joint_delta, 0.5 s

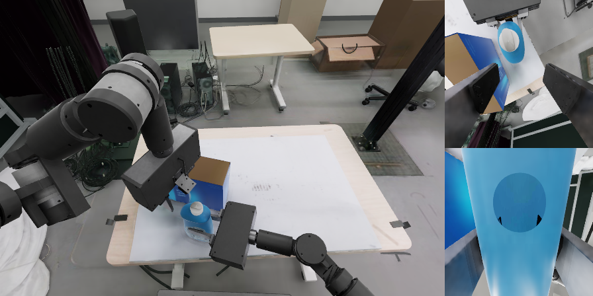R joints 99 -104 53 75 65 -37 -74, 394 86 93, 28 94 -19, -96 28 0, 42. L joints -149 -102 155 -98 -60 122 24, 393 118 253, -1 0 -100, -88 48 1, 54. Torso joints 497. Base. Head 2 48. Camera 149 4 696, 67 2 -75, 3 -100 0

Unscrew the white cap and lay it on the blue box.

R546501433454536547520489 L500500500500500500500501 B500500500 E500500
